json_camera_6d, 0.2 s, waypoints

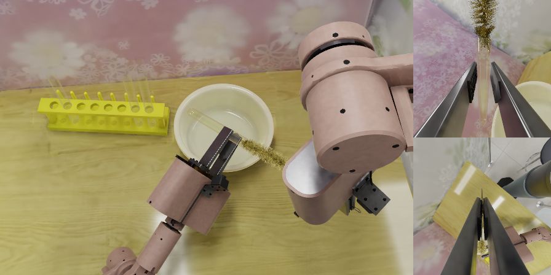R 195 94 610, 28 50 82, -71 68 -17, 2. L 44 0 818, 54 -84 8, 61 46 64, 20. Camera 951, 0 -46 -89
{"right": {"position": [0.195, 0.094, 0.610], "rotation": [0.640, 0.540, -0.547, -0.714, 0.680, -0.165], "gripper": 0.002}, "left": {"position": [0.044, 0.000, 0.818], "rotation": [0.572, 0.300, -0.763, 0.615, 0.459, 0.641], "gripper": 0.020}}

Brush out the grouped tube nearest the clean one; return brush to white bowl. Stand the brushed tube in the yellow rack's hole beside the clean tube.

{"right": {"position": [0.193, 0.093, 0.613], "rotation": [0.644, 0.539, -0.542, -0.711, 0.684, -0.164], "gripper": 0.000}, "left": {"position": [0.043, -0.002, 0.817], "rotation": [0.568, 0.294, -0.768, 0.624, 0.454, 0.636], "gripper": 0.007}}
